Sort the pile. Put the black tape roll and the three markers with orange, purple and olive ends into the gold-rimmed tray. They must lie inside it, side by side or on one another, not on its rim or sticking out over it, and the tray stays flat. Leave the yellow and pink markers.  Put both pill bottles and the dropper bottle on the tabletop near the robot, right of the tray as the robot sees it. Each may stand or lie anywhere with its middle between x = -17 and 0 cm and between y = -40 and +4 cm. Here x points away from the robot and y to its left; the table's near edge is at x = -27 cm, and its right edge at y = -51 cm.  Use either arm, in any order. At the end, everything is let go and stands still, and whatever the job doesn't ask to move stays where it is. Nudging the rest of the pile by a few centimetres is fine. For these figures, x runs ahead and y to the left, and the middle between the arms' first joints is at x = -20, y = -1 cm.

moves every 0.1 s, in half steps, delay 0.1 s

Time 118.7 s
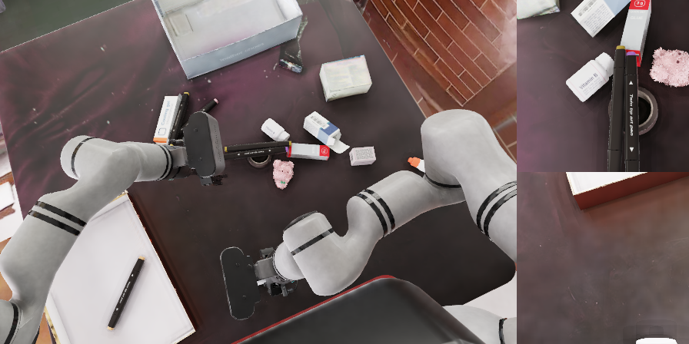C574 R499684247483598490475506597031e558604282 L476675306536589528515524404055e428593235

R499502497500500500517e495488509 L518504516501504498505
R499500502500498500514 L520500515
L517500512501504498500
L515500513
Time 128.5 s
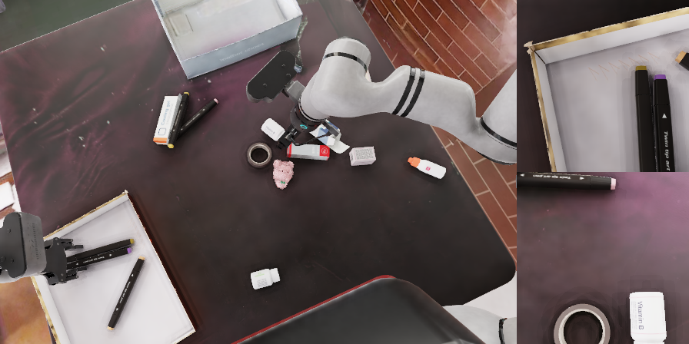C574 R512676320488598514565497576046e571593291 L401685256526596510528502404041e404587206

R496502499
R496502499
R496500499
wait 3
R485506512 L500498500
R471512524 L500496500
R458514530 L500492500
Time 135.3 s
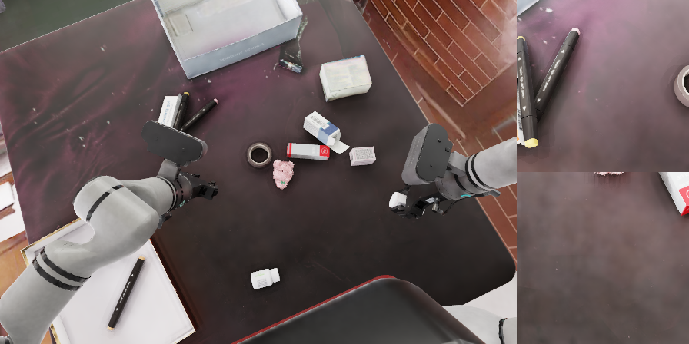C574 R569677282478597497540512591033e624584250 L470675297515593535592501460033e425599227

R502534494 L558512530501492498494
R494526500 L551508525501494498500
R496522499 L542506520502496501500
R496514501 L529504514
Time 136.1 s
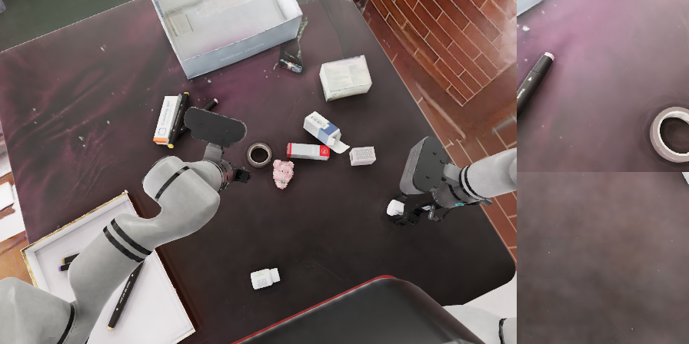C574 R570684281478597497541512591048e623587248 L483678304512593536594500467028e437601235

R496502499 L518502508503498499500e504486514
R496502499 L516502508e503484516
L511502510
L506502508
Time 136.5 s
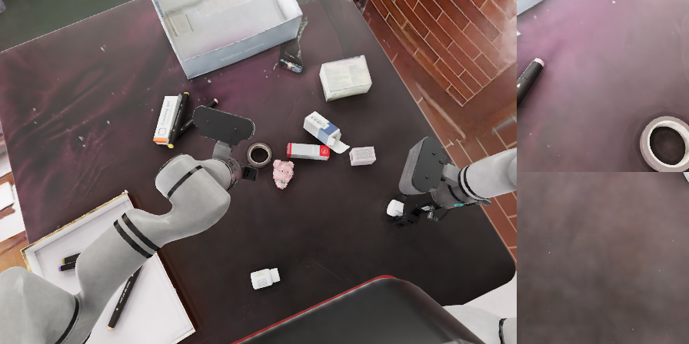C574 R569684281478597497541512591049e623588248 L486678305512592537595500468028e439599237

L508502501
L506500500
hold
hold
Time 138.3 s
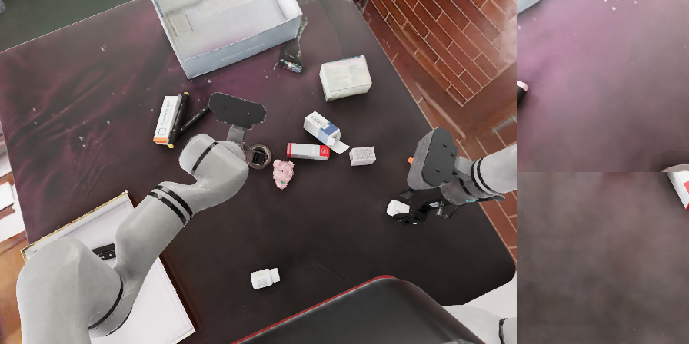C574 R569673281477597497540512591049e625581251 L491687315513592537595500467008e450595244

R506468500506504477500 L497478495e480478510
R503464505508498475500 L494456498
R504462506508498477500 L491444497
R504462508506498487500 L489438496
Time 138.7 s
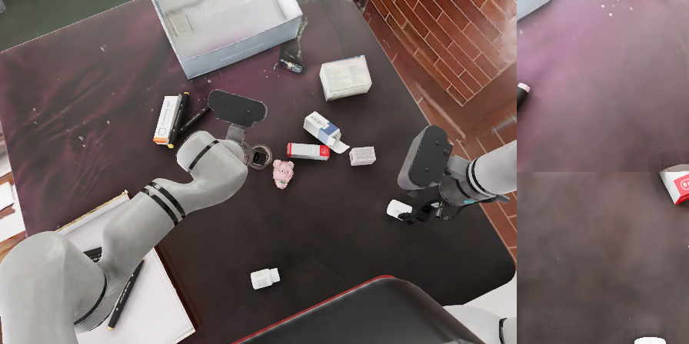C574 R569667280493600501546502589049e624580257 L491680313513592536595499468008e446591245

R501460504 L489432496
R503476503 L492458499
R504492501 L494486504
R504498501 L496498501
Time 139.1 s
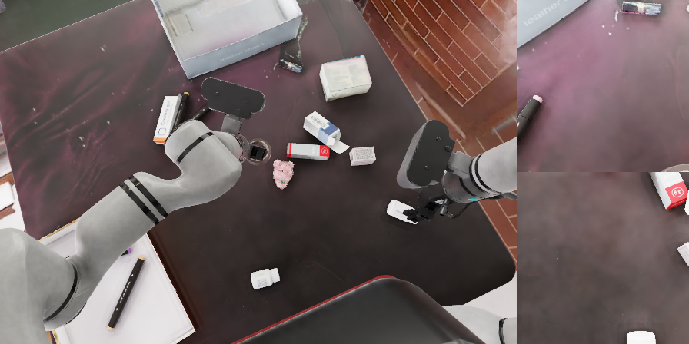C574 R569662281495600502544500590049e623577260 L490672313513592537595500467008e442588246

hold
hold
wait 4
R507502504 L485500474500504500493
R514506509 L468500449500508500493
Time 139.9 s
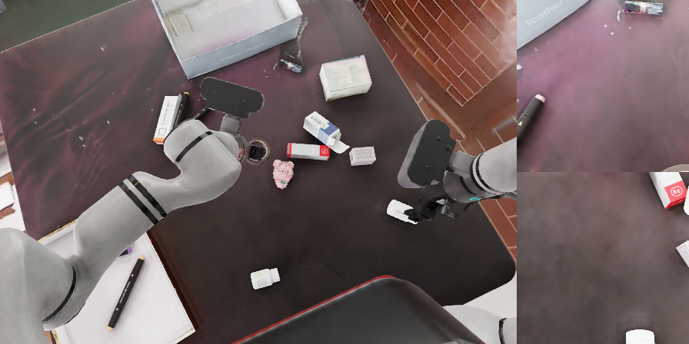C574 R570662281495600502543500590049e623577260 L490671311514592537594499466008e439588244

R515508511 L451506439499514502493
R514508509 L448504441499518502493
R514508509 L453504440500518500493
R515510511 L455504439500518500493
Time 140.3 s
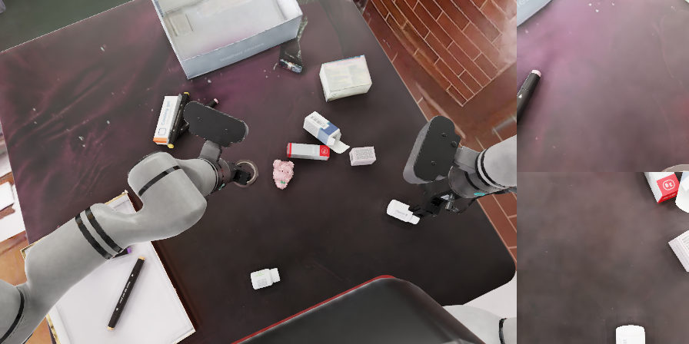C574 R573663283495600502543500590049e624576258 L482671298518592535589500454008e426588237

R519510513 L455504439500518500493
R519510513 L455502439500518500493
R519510513 L455504439497520501493
R518510515 L456504437497520501493e455496441
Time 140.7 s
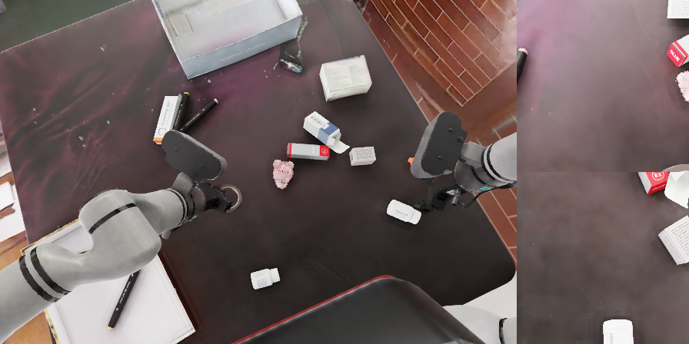C574 R577665286495600502543500590049e625575256 L474671286523592531580500440008e415587226

R520510515 L458502437500518500493e456496435
R521510513 L456504435498516499493
R521512513 L456504437498518499493
R521512513 L458502437500518500493
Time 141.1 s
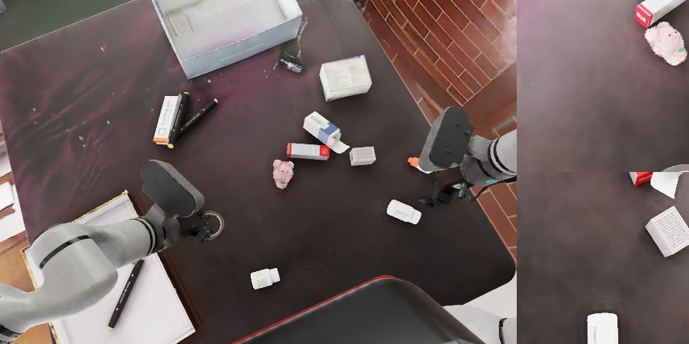C574 R581668289495600502543500590049e625575255 L466671273528592528569501428008e406584214

R518510515 L458502437500518500493
R518510515 L456504435498520499493
R518510515 L456504437498518499493
R521512513 L458502435498516499493
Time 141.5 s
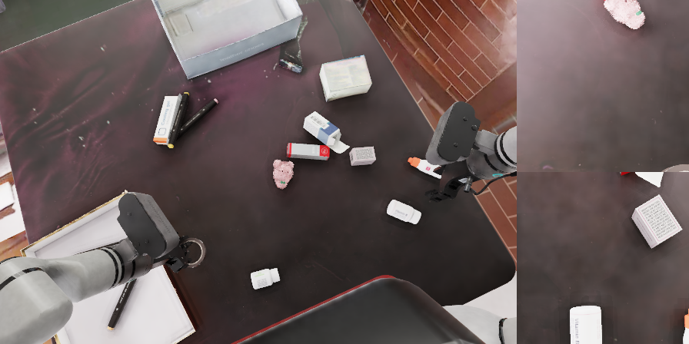C574 R586670292495600502543500590049e626575255 L458671260532592523557501418008e401578203

R518512515498500499500 L458502435498518499493
R518512515 L458502435498518499493e490478442
R515510513499500502495 L458504435497516501493e494484443
R515512511499500502495 L458506435497516501493
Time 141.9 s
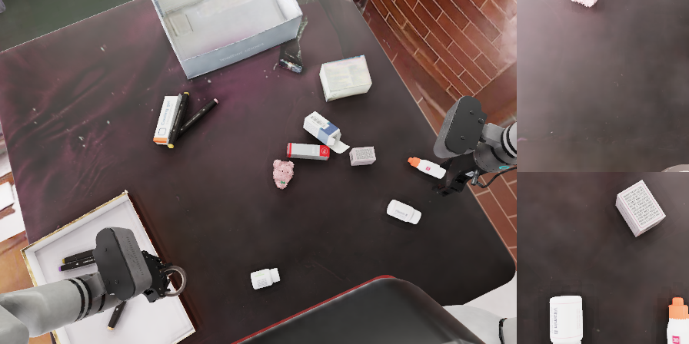C574 R590672296496600502543500590048e625575255 L451671247535592518543501410008e398573192

R515512511 L460506436498518499493
R515512513 L463524447498514499493
R511510512 L471540461498510499493
R508508509 L484540467498510499493
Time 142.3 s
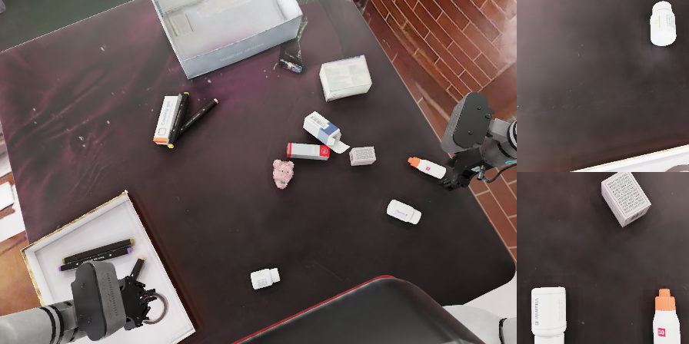C574 R594674298496600502543500590044e625576255 L443676237537592513530501405008e398571185

R504508506 L494532475498508499493
R504508506 L498528487
R504506506 L501526496
R503506505 L503524499
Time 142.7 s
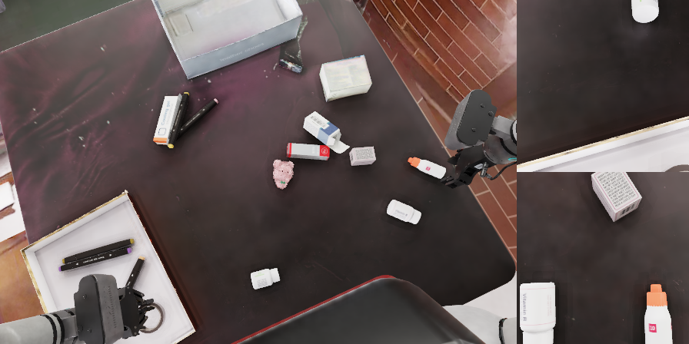C574 R596675299496600501543501590044e625576255 L442681234537592511527500404008e399575184

R501506504 L501520498
R501504504 L501518498
R501504503 L501516498
R503506505e497512497 L503510499501500498517
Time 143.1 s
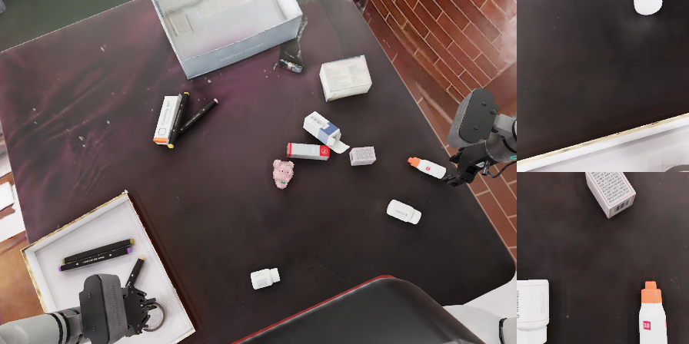C574 R597675300496600501543501590044e625577255 L442684234537592511527500404008e399577184

R504506508 L501506498500500500517
R505506504 L501504498500498500513
R499504502 L502504501
R496502501 L503504499
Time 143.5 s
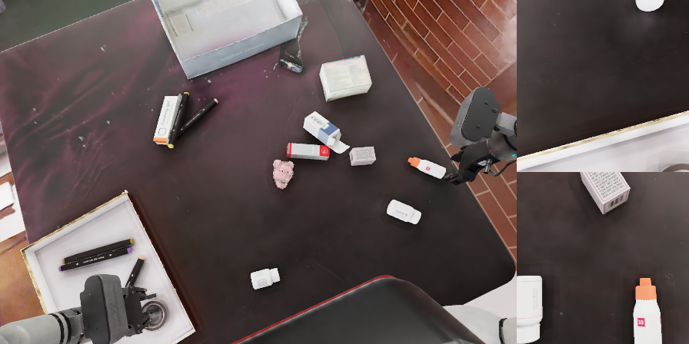C574 R599676301496600501543501590044e625578255 L441685234537592511527500404023e400578184

R496502501
hold
hold
hold
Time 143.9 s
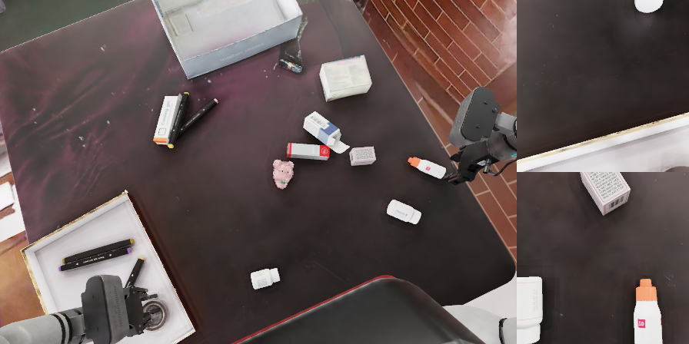C574 R598676301495600501543501590044e624579256 L442685234538592511527500404023e400578184

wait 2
R485514506 L500496500
R471528511501498498500 L500492500
R467536510 L500486500
R473540510 L497484501
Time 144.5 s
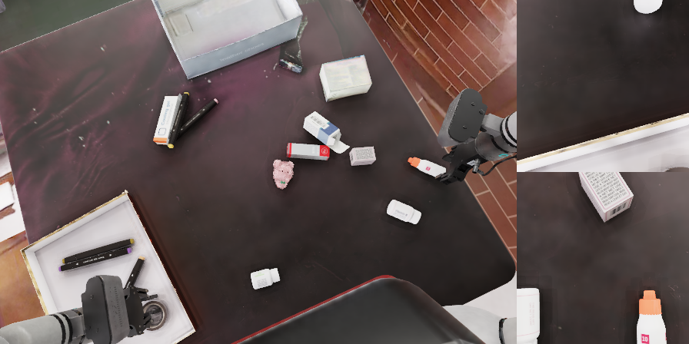C574 R594681303496600502542500591044e622582258 L442684233538592511527500404023e399577184

R485534506 L497482501
R491528501 L499480502
R497516501500500500460 L499478504
R498506499500500500460 L499476504
